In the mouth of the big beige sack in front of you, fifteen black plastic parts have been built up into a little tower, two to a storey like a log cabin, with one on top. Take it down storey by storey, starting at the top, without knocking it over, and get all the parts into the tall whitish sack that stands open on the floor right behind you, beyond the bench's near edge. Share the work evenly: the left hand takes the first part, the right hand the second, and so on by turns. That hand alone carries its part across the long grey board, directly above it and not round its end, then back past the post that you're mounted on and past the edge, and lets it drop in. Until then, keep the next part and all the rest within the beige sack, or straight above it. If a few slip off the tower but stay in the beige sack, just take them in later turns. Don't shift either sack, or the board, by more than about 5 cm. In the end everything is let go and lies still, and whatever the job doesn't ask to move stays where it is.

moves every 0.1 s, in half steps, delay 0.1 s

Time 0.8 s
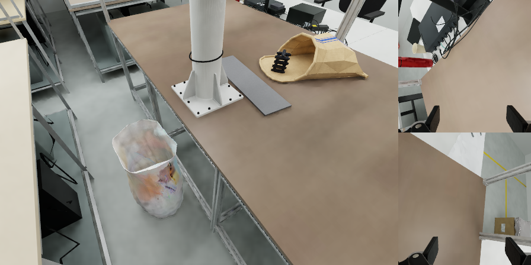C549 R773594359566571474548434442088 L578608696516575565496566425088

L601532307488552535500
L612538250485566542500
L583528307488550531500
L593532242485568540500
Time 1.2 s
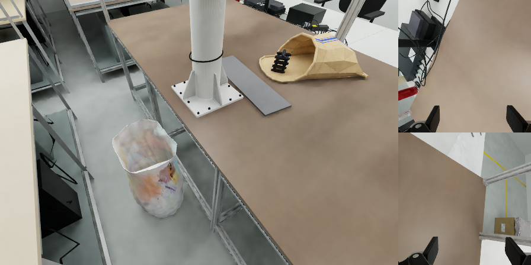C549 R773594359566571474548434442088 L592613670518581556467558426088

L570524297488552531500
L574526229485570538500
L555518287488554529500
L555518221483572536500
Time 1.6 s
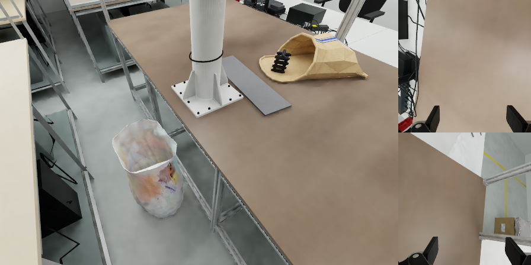C549 R773594359566571474548434442088 L602616643518587546441547435088

L537512283486556529500
L533508220484572534500
L521504283487556527500
L512500225484572532500
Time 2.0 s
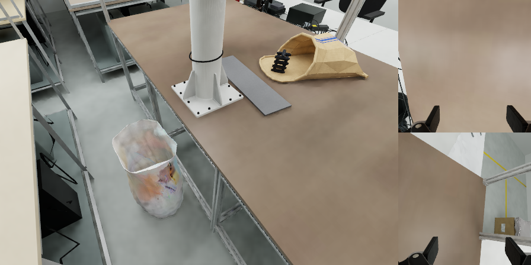C549 R773594359566571474548434442088 L607618613517592536420534450088

L506498289487556525500
L495490235482570528500
L493490298485554522500
L479482251483566526500
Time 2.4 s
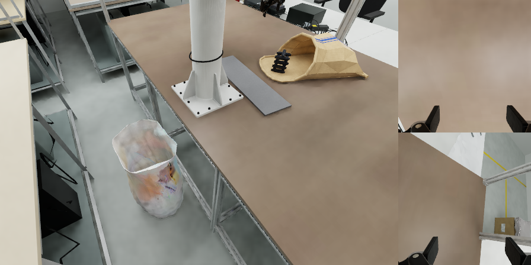C549 R773594359566571474548434442088 L608618585514595526407522472088

L462472221478576528500
L466474270483562522500
L454466254481570524500
L443460259479570522500
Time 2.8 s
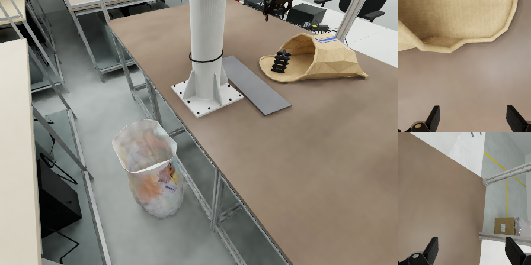C549 R773594359566571474548434442088 L605616555510598516401510497088

L435454260479570522500
L433452276479566520500
L439454311482556516500
L451464361486542512500
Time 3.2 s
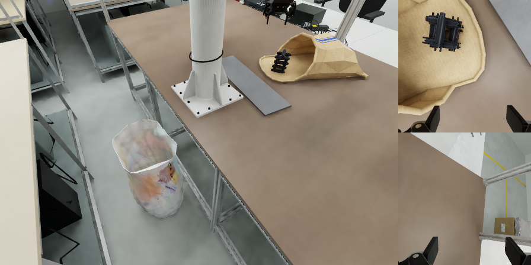C549 R773594359566571474548434442088 L598611528504600506403502525088

L467474409489528507500
L480484447494516503500
L489490472496510501500
L496494485
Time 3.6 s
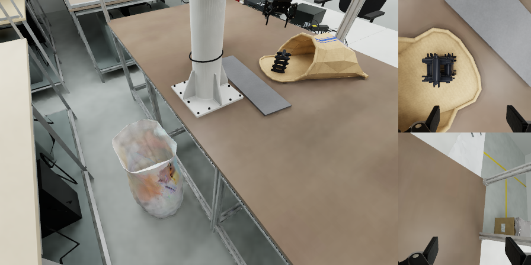C549 R773594359566571474548434442088 L594608515500600501407500538088

L497496492
L499496494
L499498496
hold
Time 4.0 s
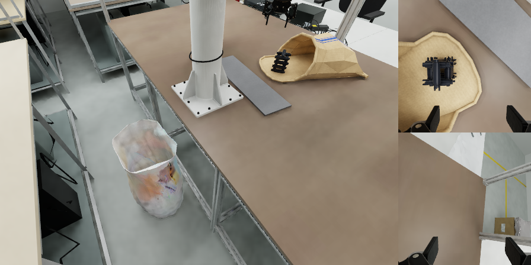C549 R773594359566571474548434442088 L593608513500600500408500539088

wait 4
L511508493
L535530474
L567560450
L589584431
